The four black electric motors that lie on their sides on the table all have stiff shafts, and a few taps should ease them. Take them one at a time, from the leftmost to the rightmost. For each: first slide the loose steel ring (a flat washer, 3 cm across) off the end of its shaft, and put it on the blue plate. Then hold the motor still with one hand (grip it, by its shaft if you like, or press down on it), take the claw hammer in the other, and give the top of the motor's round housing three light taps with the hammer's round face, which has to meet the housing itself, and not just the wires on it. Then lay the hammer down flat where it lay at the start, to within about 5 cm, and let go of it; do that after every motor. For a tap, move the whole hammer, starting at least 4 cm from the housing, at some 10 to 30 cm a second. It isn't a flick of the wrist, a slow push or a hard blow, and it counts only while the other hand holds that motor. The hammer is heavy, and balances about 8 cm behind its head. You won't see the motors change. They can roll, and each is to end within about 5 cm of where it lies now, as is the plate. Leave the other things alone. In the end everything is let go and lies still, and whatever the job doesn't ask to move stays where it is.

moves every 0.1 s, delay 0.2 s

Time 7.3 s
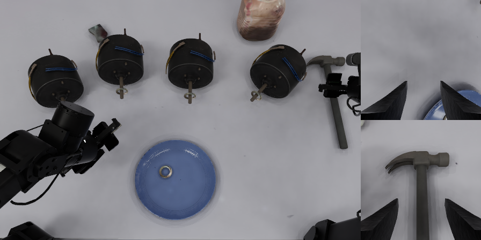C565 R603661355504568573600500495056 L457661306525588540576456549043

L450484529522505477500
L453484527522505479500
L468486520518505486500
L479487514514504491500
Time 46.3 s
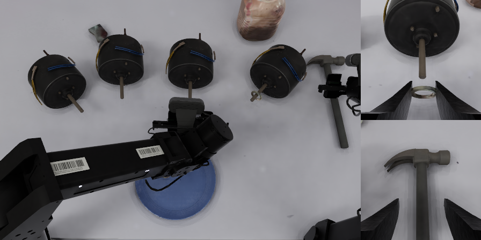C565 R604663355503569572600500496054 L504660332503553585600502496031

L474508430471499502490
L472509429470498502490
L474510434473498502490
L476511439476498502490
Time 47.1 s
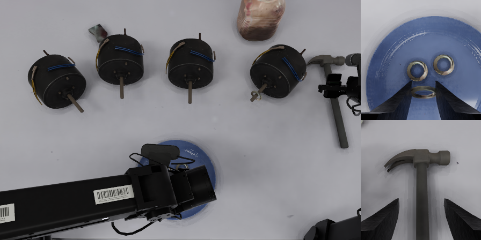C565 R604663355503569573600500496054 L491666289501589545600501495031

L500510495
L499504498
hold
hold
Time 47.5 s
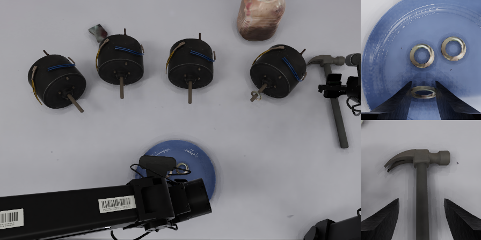C565 R604663355503569573600500496054 L490671285501590543600501496031

hold
hold
hold
L499499499499499500514
L499499499499499500513
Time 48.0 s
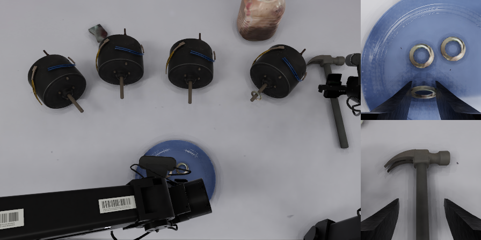C565 R604663355503569573600500496054 L490671285501590543600501496031

L500491500500500500510
L501482501
L504470512504500498500
L505463523507499496500
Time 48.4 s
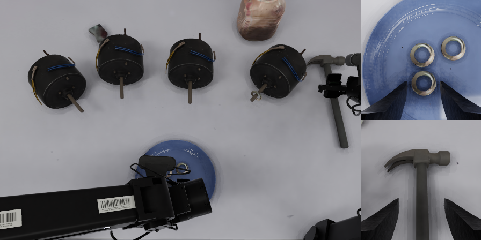C565 R604663355503569573600500496054 L490669285501591542600501497043

L510461544514498494500
L515463557518498492500
L520474567522498490500
L523483571523498489500
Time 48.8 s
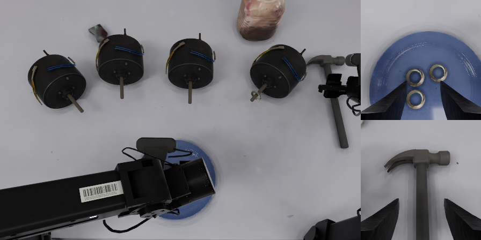C565 R604663355503569573600500496054 L493656295506585552600494499043

L523496569523498489500
L522504566522498489500
L518505548517499491500
L514501534513500493500
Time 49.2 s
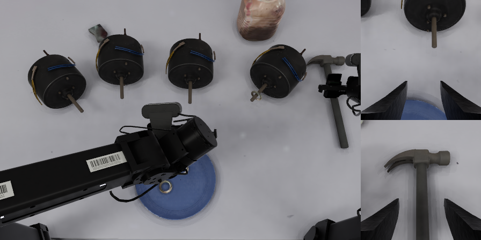C565 R604663355503569573600500496054 L499653320513568573598482500043

L509498517507500496500
L505498508503500499500
L501499503
L500499503
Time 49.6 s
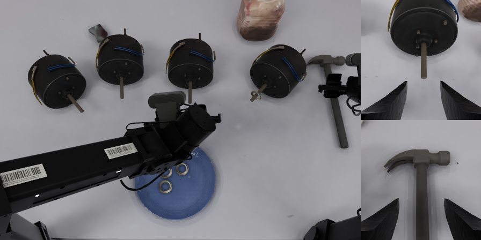C565 R604663355503569573600500496054 L503654331517557581597475497043

L500500502
hold
hold
hold
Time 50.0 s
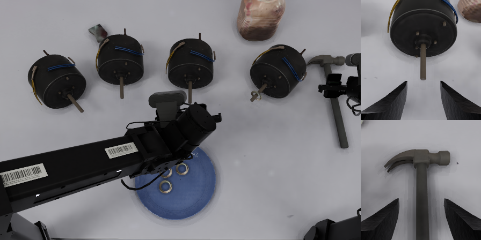C565 R604663355503569573600500496054 L503654331517557581597475497043

hold
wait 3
R500506502500500500495 L501504506500500499493
R500512505500499500495 L503508511500500500493
R500522507500499500488 L505513518500501500491
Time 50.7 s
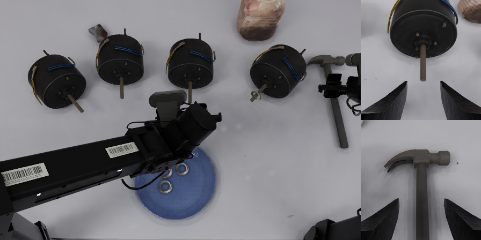C565 R604662355503568573600500496053 L503654332516556581597475497041

R500528508499499500491 L507515520500502499494
R500525507499500500489 L506514519500501499493
R501520507500500500493 L506511516
R501513503500500500467 L505505508500501499470
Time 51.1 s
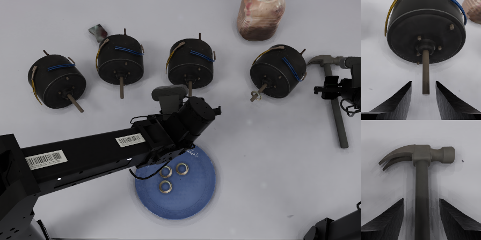C565 R604669358502568573600500498041 L504659339515556582597476498031

R501507500499501500470 L504502502499502499471
R500503499499501500483 L503500499499502499484
R500503499499500500487 L500501499499501500493
R502494500499500500487 L500501499499500500492
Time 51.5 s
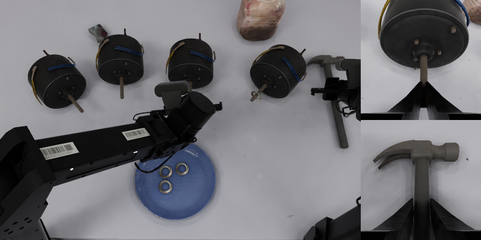C565 R604673359502568573600499498020 L505661342517555582597475497008

R504485501499500500487 L500501499499500500492
R510461504
R516436508
R508418508504499503490
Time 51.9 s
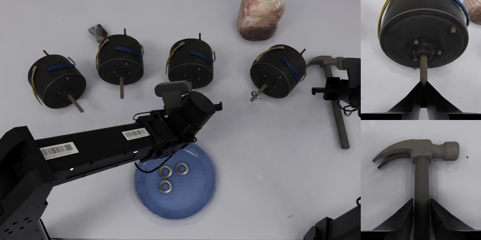C565 R604672358501572570600500498020 L505661342517555582597475497008

R495410507505496507490
R466424493501492517490
R445439481498490524490
R434447474495489528490
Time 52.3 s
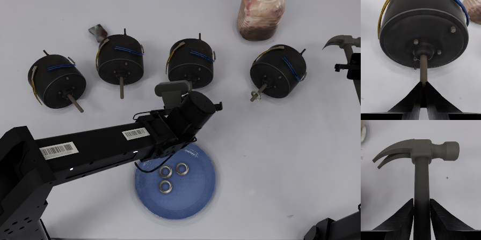C565 R607648359497574568600506498020 L505661342517556581597475497008

R431446475496489530490
R430445477497489531490
R428446478497489532490
R422452482496488534490
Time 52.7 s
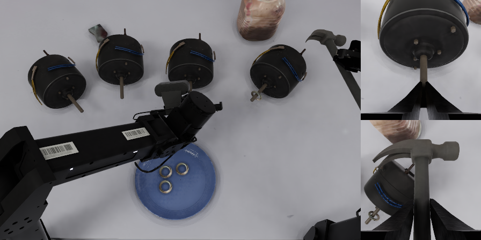C565 R586631349468576556593536504020 L505661342517556581597475497008

R418456484495487537490
R417464490494487539490
R417469495494487541490
R417478502494487541490
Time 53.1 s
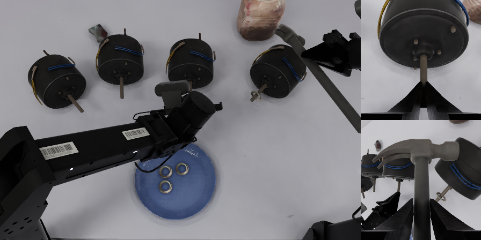C565 R560620342437565542574567507020 L505661342517556581597475497008

R418482506494487541490
R425481507495487539490
R432478506496487537490
R452476503499488529490
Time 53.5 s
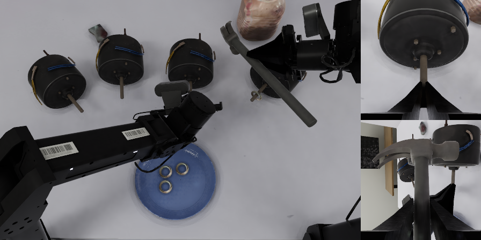C565 R531621343412538527539592499020 L505661342517556581597475497008

R469476499502490520490
R486478496504493511490
R494482495506495506490
R499486496506496503490
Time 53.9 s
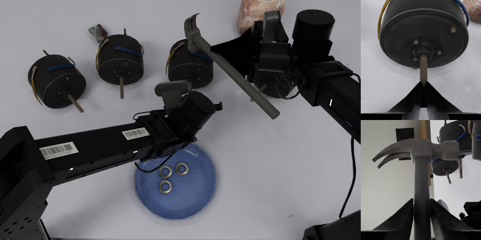C565 R515620345402512518511599492020 L505661342517556581597475497008

R500488496506497502490
R500488497505497502490
R500487497506498502490
R500489497505498501490
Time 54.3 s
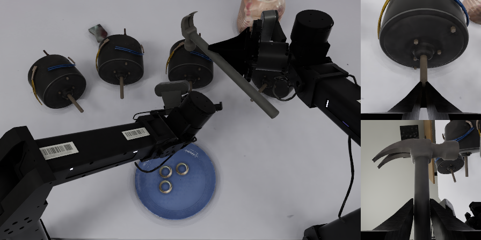C565 R514619345402509517508599492020 L505661342517556581597475497008

R500492498503499500490
R500495499
R500497500
hold
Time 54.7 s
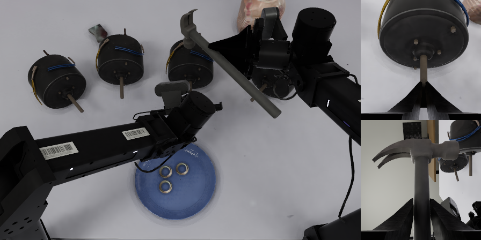C565 R514616344401508515507600496020 L505661342517556581597475497008

hold
R500506500
R501513500
R501528500
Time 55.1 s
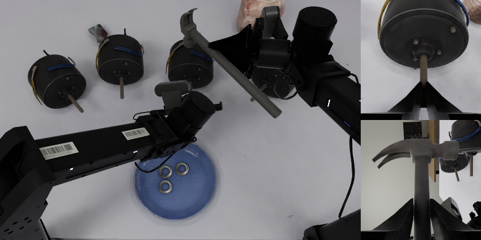C565 R514616344401508515507600497020 L505661342517556581597475497008

R502541501
R502548502
R502547501
R501511500
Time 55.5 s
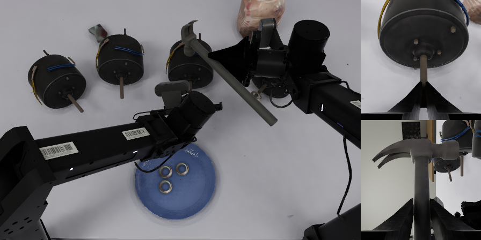C565 R515626344401508515507600496020 L505661342517556581597475497008

R499482501
R498467502496502500490
R497458501
R497468500
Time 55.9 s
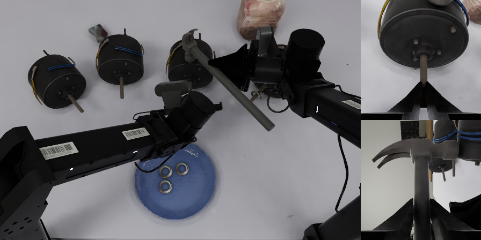C565 R515628344401507515507600498020 L505661342517556581597475497008

R498481501497501500490
R499502502496501499490
R500514502497501499490
R501530502
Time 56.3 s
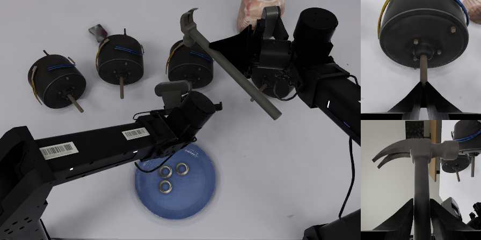C565 R514616344401506515506600499020 L505661342517556581597475497008

R502543502
R503549502
R503547501
R500511501
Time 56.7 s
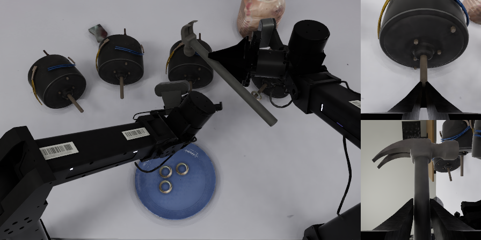C565 R515626344401508515507600497020 L505661342517556581597475497008

R498482502
R498467502496502500490
R497458501
R498468500
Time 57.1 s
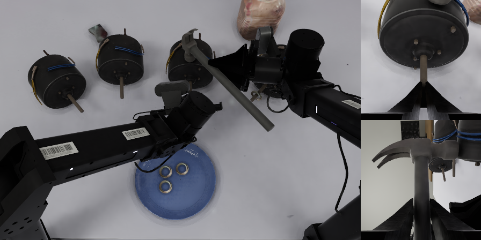C565 R515628344401507515507600498020 L505661342517556581597475497008

R498481501496501499490
R499501502496501499490
R500514502497501499490
R501530501
